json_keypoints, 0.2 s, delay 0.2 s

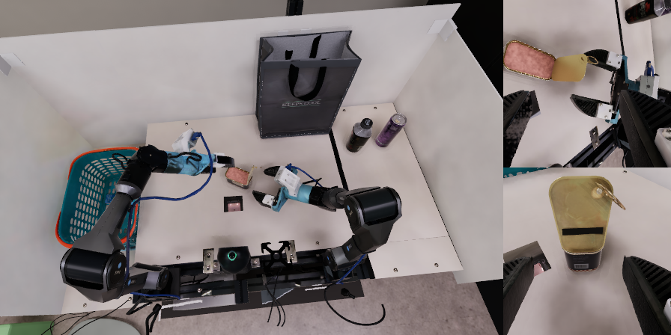R 279 -73 81, 48 78 -41, 85 -53 -1, 80. L 285 54 218, 21 -72 -67, -20 -70 69, 78. Camera -108 -13 958, 46 -3 -89, -9 -100 -1
{"right": {"points": [221.8, -166.5, 129.8, 236.8, -46.9, 81.4, 321.4, -99.2, 80.5]}, "left": {"points": [259.7, 140.0, 297.7, 275.1, 20.0, 251.3, 294.5, 88.3, 184.1]}}

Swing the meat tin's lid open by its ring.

{"done": true}
